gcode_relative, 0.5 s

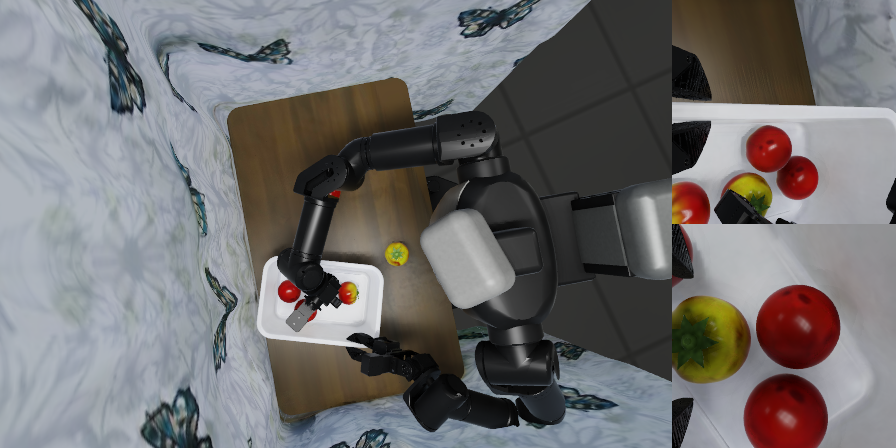R 394 57 65, 8 6 -99, 63 -78 0, 89. L 334 216 168, 64 -19 -74, -29 -96 0, 15. Camera 321 -65 1444, -1 -5 -100, -98 18 0

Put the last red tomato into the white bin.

T1 G91 G1 X-15.6 Y-21.7 Z118.0 A1.5 B-2.2 C-4.8 S89.1
T2 G91 G1 X0.0 Y0.0 Z0.0 A0.0 B0.0 C0.0 S8.8
